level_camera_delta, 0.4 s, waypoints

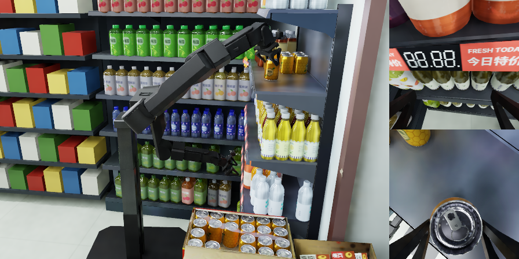R 354 239 1559, 42 87 27, 52 1 -85, 64. L 266 971 1926, 86 51 7, -3 18 -98, 99. Base. Camera 324, 0 34 94, 100 0 0

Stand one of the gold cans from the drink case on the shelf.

R510502509500499500459 L500499500500500500499 B500500500
